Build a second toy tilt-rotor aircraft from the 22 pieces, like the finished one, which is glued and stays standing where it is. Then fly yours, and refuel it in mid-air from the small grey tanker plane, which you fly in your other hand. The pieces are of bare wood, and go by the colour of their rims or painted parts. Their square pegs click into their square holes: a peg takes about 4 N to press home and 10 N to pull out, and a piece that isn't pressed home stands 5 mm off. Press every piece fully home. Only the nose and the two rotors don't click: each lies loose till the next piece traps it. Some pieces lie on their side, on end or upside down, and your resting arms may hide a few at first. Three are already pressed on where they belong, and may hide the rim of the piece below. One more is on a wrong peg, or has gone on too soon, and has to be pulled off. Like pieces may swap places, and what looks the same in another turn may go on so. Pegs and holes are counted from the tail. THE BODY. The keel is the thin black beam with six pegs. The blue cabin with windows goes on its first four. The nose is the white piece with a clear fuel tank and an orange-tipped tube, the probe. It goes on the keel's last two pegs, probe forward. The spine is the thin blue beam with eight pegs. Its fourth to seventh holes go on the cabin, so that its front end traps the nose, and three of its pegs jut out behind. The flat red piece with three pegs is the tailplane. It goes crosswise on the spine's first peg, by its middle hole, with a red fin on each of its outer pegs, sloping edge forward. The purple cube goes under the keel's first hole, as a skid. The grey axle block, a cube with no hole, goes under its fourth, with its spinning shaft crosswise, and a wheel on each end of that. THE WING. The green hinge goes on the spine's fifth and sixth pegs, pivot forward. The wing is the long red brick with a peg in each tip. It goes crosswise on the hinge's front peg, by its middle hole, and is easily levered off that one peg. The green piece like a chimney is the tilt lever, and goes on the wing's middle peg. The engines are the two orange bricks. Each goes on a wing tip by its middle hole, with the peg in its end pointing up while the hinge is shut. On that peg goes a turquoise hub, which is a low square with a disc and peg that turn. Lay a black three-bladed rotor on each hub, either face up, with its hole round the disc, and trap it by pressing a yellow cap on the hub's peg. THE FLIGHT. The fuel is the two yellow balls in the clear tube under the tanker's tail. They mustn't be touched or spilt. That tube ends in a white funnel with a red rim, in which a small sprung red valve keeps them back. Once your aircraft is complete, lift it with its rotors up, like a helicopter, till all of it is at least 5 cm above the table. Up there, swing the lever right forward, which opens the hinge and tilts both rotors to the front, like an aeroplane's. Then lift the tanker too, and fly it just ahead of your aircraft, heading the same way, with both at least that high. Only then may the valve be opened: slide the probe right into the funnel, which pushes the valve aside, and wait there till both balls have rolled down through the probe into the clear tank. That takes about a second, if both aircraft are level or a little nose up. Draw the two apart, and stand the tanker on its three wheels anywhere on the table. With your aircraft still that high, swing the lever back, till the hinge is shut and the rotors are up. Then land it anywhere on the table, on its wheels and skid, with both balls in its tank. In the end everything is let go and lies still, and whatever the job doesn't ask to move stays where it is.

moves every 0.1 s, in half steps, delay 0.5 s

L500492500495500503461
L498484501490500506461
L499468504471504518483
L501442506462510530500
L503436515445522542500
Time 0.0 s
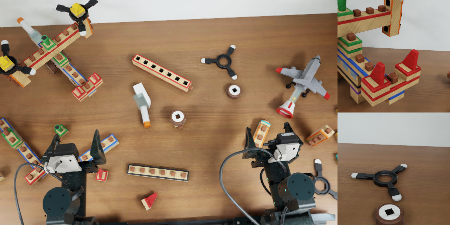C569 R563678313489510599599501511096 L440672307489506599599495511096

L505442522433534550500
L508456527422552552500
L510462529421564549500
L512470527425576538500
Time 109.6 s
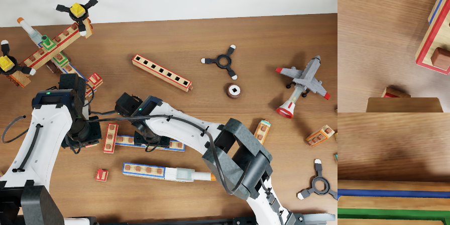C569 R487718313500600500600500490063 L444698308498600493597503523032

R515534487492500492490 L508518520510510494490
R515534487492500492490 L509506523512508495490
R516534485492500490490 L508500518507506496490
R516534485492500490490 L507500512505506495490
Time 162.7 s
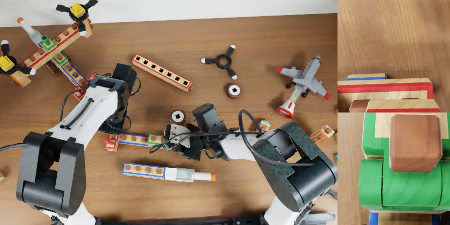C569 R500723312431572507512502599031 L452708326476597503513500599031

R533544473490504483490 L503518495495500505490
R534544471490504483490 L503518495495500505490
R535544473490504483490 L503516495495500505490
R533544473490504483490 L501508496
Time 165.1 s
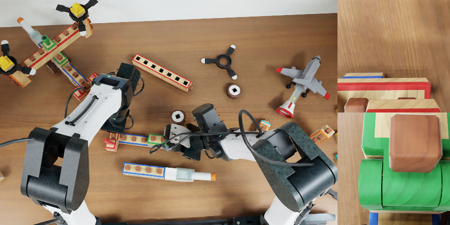C569 R500723312431572507512502599031 L452707325473596499512505599031

R516520485497502493490 L502510511507500497490
R516520485497502493490 L501506506
R516520485497502493490
R516520485497502493490 L499502498
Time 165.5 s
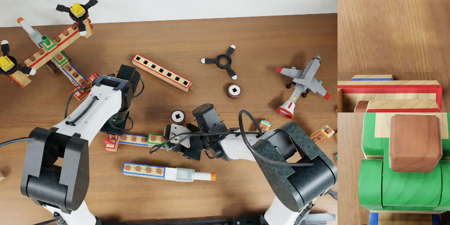C569 R500723312431572507512502599031 L452709324473596499512504599031

R516520485497502493490
R516520485497502493490
R518520486497502493490
R516520485497502493490
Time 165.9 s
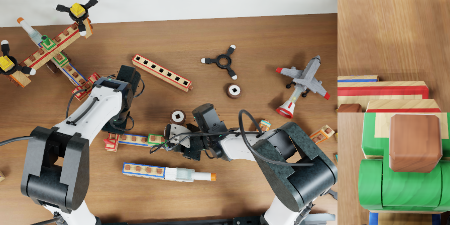C569 R500723312431572507512502599031 L453710326474596502512501599031

R516520485497502493490
R518520486497502493490
R518520486497502493490
R516520485497502493490
R516520485497502493490
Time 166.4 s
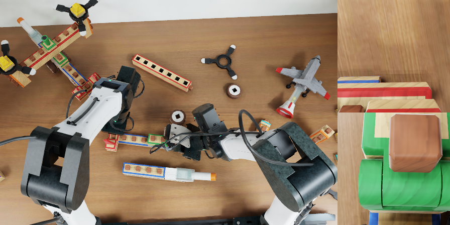C569 R500723312431572507512502599031 L452711326474596502512501599031

R518520486497502493490
R518520486497502493490
R516520485497502493490 L501498502
R516520485497502493490
R518520486497502493490
R516520485497502493490
R516520485497502493490
R518520486497502493490
R515518487497502495490
R515518487495502495490
R515518487495502495490
R515518487495502495490
R515518487495502495490
R515518487495502495490
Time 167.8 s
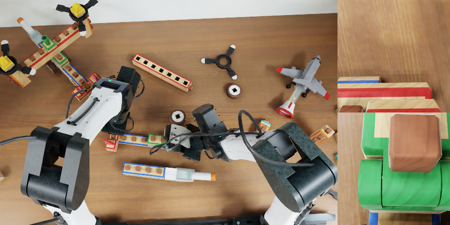C569 R500723312431572508512501599031 L452711326474596502512501599031

R513518487495502495490
R513518487495502495490
R515518487495502495490
R515518487495502495490
R515518487495502495490 L503498503
R513518487495502495490 L507498504500502500490
R513518487495502495490 L506502501
R515518487495502495490 L503508497498500501490
R515518487495502495490 L503510497
R515518487495502495490 L504510501500500502490
R513518487495502495490 L503510503
R513518487495502495490 L504510501
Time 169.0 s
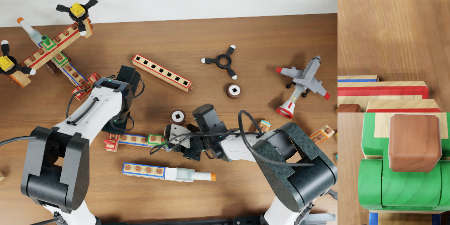C569 R500723312431572508512501599031 L453710326474597503512501599031

R515518487495502495490 L504510499
R515518487495502495490 L504510499
R515518487495502495490 L504510499
R515518487495502495490 L504510499
R513518487495502495490 L502508499
R513518487495502495490 L500504500
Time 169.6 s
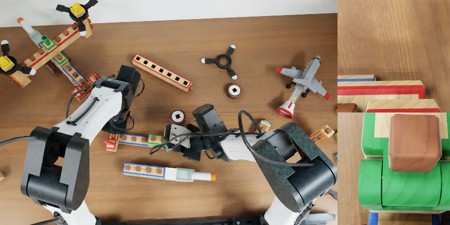C569 R500723312431572508512501599031 L453710326474597503512500599031

R515518487495502495490
R515518487495502495490
R515518487495502495490
R515518487495502495490
R515518487495502495490
R513518487495502495490
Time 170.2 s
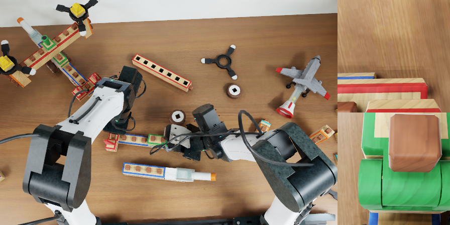C569 R500723312431572508512501599031 L454711326474597502512501599031

R513518487495502495490
R513518487495502495490 L500504500
R515518487495502495490 L500506498498500500490
R515518487495502495490 L499510496
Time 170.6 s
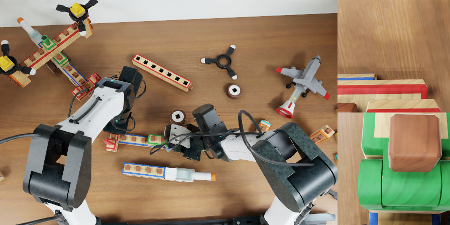C569 R500723312431572508512501599031 L453712326473596502512501599031

R515518487495502495490 L499512494496500501490
R515518487495502495490 L497512493
R513518487495502495490 L498512491494500501490
R513518487495502495490 L497508493
R515518487495502495490 L497506493
R515518487495502495490 L497504495
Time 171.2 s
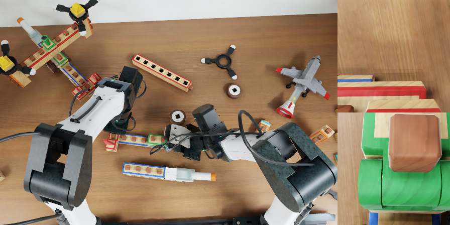C569 R500723312431572508512501599031 L453712327473596502512501599031

R515518487495502495490 L497504493
R513518487495502495490 L497504495
R515518487495502495490 L499504496
R515518487495502495490 L499504496
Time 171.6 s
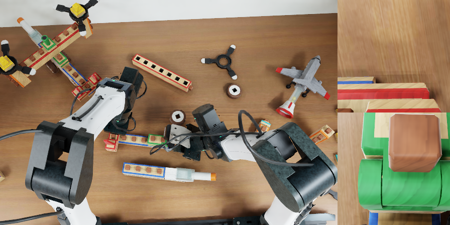C569 R500723312431572508512501599031 L453713326473596501512502599031

R515518487495502495490 L499504498
R513518487495502495490 L499504498
R513518487495502495490 L499504498
R515518487495502495490
R515518487495504495490
R515518487495502495490
R515518487495502495490
R515518487495502495490
R513518487495502495490
R513518487495502495490
R515518487495504495490
R515518489495504495490
R515518487495504495490 L497504493
R515518487496502493490 L495510486496498499490
R515518487496502493490 L496518481
R515518489496502493490 L497526477495498497490
R515518489495504495490 L499528477493498496490
R515518489495504495490 L503526478493498494490
R515518487496504493490 L510526476491500496490
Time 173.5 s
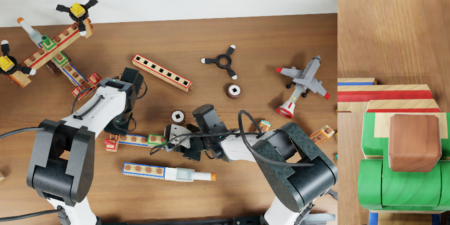C569 R500723312431571508512501599031 L453715326473596500512504599031

R515518487496502493490 L517528473488504497490
R515518487496502493490 L500522475490498498490
R515518489495502495490 L482518479493492496490
R515518489495502495490 L497522477489498493490
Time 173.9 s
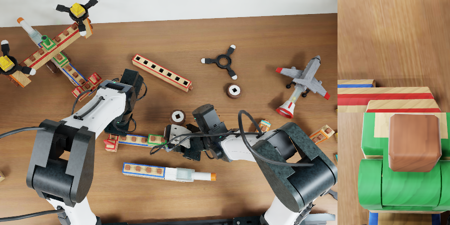C569 R500723312431571508512501599031 L453716326473596501512502599031

R515518489495502495490 L515526473486504490490
R513518487495502495490 L511518478491504496490
R513518487495502495490 L505510487494500499490
R513518487495502495490 L500504490498500500490
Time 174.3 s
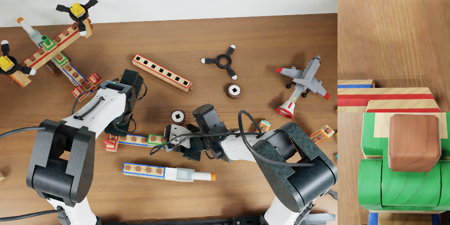C569 R500723312431571508512501599031 L454716326474596501512502599031

R513518489495502495490 L501498496500500500490
R513516489495502495490 L499498496500500502490
R513518489495502495490 L497498495
R513518487495502495490 L497498497
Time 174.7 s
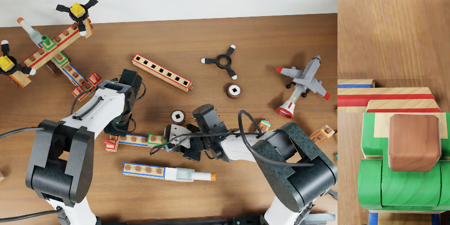C569 R500723312430571508512501599031 L453716326475597501512502599031

R513518487495502495490 L497498497
R515518489495502495490 L499498498
R515518489495502495490 L499498498
R513518489495502495490 L497498497
R513518487495502495490 L497498497
R513518487495502495490 L499498498
R513518487495502495490 L499498498
R513518489495502495490 L499498498
R513518489495502495490 L499498498
R513518489495502495490
R515518489495502495490
R515518489495502495490
R513518487495502495490 L499498498501500502514
R513518487495502495490 L498498500501500502507
R513518487495504495490 L498498500501500502505
R513518489495504495490
R514516491495504495490
R514516491496504493490 L504500501
R515518489496504493490 L504500501
R515518489496504493490 L508488510503500497500
R515518489496504493490 L512478517506500493500
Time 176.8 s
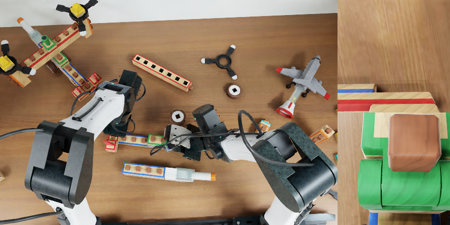C569 R500723312430571508512500599031 L453716326473596501512502599038

R515518489496504493490 L517448525510500492500
R515518489496502493490 L524420530512500493500
R515518489496502493490 L526406529512500493500
R515518489496502493490 L523406524510500494500
R515518489496504493490 L516430510503498495500
R515518489496502493490 L511450505501498496500
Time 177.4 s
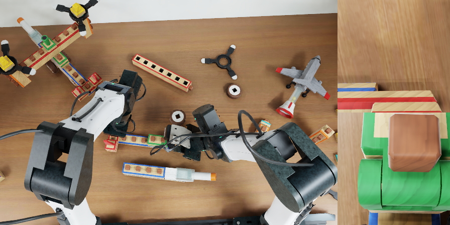C569 R500723312430571508512501599031 L453714325473596502512502599038

R515518489496502493490 L506472499499498496500
R515518489496502493490 L506484499497498497500
R515518489496502493490 L507488504
R515518489496502493490 L508488510
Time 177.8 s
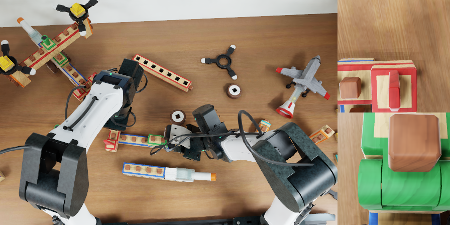C569 R500723312430571508512501599031 L455701327474596504513500599038

R515518489496502493490 L509492512503498495500
R515518489496504493490 L509492512503498495500
R515518489496502493490 L509492512503498495500
R515518489496502493490 L509492512503500495500
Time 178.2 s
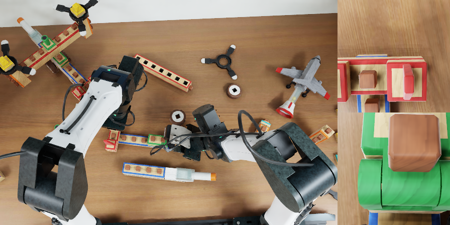C569 R500723312430571508512501599031 L455697324473596500512503599038

R515518489496502493490 L508496508
R515518489496502493490 L505498505
R515518489496504493490 L501500502
R515518489496502493490
R515518489496502493490
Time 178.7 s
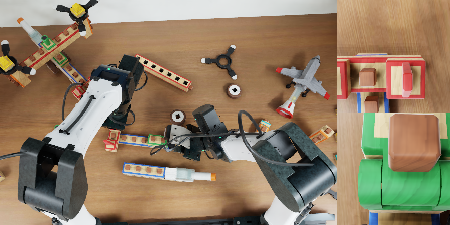C569 R500723312430571508512501599031 L455696325474596501512502599038

R515518489496502493490
R515518489496502493490
R508510494497502497490
R502502499500500500490
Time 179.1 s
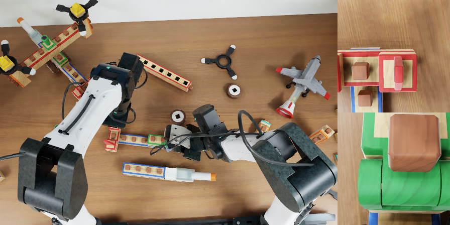C569 R500723312430571508512501599031 L456696326475597502512501599038

hold
R502504499
R502502499498500500525
R502504499498500500525
R502502499498500500520
R500502492
R500502492
R500502492
R502484500501500502500
R504464507505500505500
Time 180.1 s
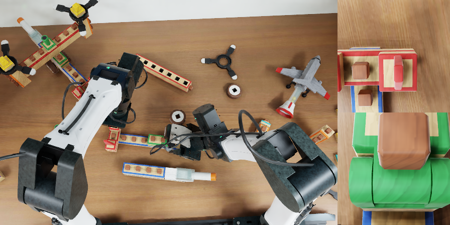C569 R501723313431572509513500599054 L456696326475597502512501599038

R512430511506502508500
R512394519514500511500
R507390522515498516500
R497398520514494518500
R489426512508494516500
R481438512508492516500
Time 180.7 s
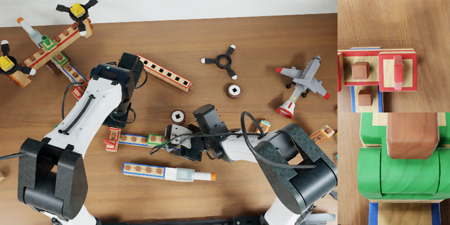C569 R502723312433574508514502599054 L456696326475597502512501599038

R475438521510494519500
R471436526513494522500
R468434531515494524500
R468434531515494524500
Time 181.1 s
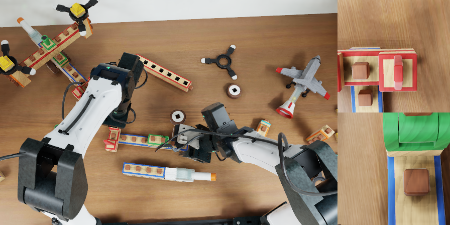C569 R509717309438578506516505599054 L456696326475597502512501599038

R468434531515496524500
R466434531515496524500
R470442524511496521500
R478460513505496515500
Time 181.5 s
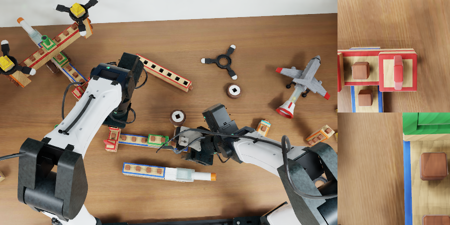C569 R510718307439579504515507599054 L456696326475597502512501599038

R487480501500496510500
R494492499
R496498499
hold
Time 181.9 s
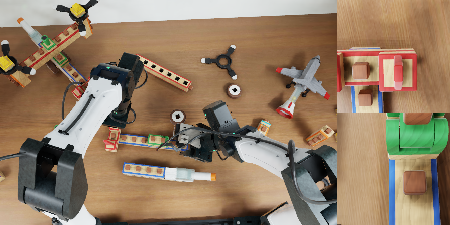C569 R508712311435575508514501599054 L456696326475597502512501599038

hold
R500500502
hold
hold
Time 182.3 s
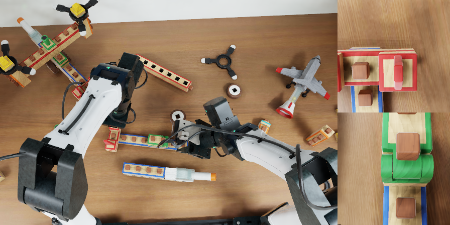C569 R506709311431572507512502599054 L456696326475597502512501599038

hold
hold
hold
hold
hold
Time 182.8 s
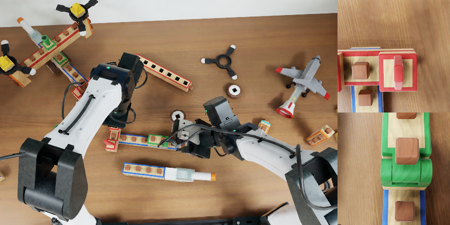C569 R506709311431572507512502599054 L456696326475597502512501599038

R503486507504502501500 L505488505502500499500
R503470513505502503500 L507476512507502497500
R517458523506510501500 L515474506502508499500
R530452530504516499500 L522472501500514498500
R556446540501532496500 L543478494495538495540
R576442553498546491500 L561484492492560490540
R596440553495560488500 L577488487487586485526
R607440550491568486500 L586488483484602482508
R617444536487576485500 L589488478482614479500
R623446529487578485500 L593488473483620477500
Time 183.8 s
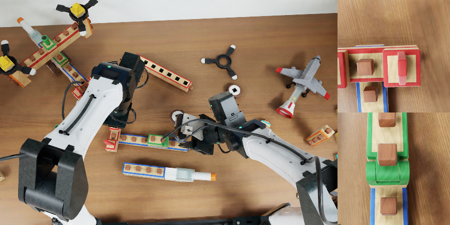C569 R510702315431572512519501598054 L458695325475597501518504598059

R620452516487578485500 L589486470485620478500
R616458505487576487500 L586486467487620476500
R600468495487566487500 L575484470491608477500
R589474490488560489500 L564484472493598478500
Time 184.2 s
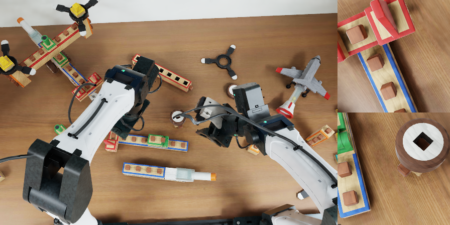C569 R524693321441576527545504589054 L467695323479598501554510583084

R568486489490546489500 L551484477496578481500
R554492490492536492500 L542482479498562481500
R537500492492526492500 L530482485500546484500
R527504492491520494500 L525480489502536484500
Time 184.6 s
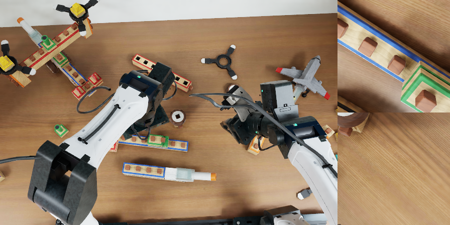C569 R544684321461583540578506563054 L482696318489599499594511531084

R520504494495514495500 L520480492503524486500
R515502499497510495500 L518480494505514489500
R512500501499508496500 L515480495505508489500
R512500501499508496500 L515480495507504489500
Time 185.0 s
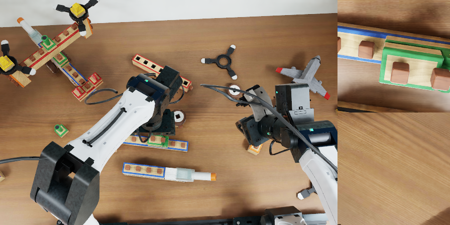C569 R551682318471586541587506548054 L487697316493600498600507501084

R510500500499506496500 L515480495507504489500
R510500500499506496500 L513480497504502493500
R508500500 L509488498
R506500501 L504496501
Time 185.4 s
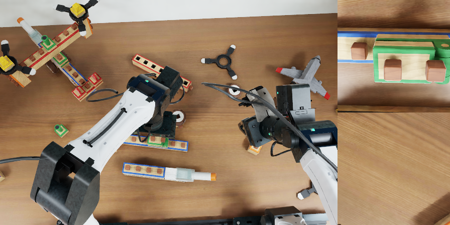C569 R553682317474588540590507544054 L488697316495600497599505490084

L502496500
L501496502
L501496502
L501496502
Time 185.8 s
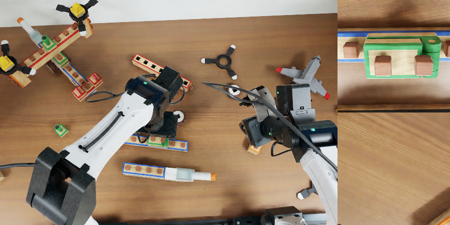C569 R554682317476588540591505542054 L489695315499600499599501488084

L501496502
L501496502
L500496502
L501496504
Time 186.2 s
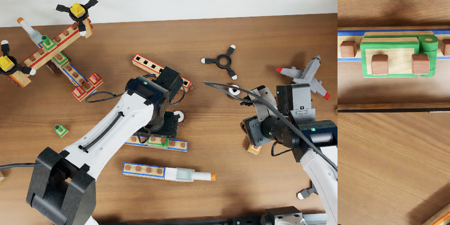C569 R554682318477588540591505541054 L490695315499600499599501488084

L501496504
L501498504
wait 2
L496518493498500501500
L492534484493500504500
L487568476490500506500
L482598471488500507500
L485604476490500508500
L490598483490500506500
L493588488490500506500
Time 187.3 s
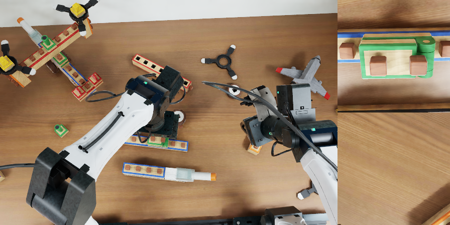C569 R554682318477588540591505541054 L490695315500600500599500488084

L489580485490500506500
L488572483490500506500
L486566480490500506500
L489554485490500506500
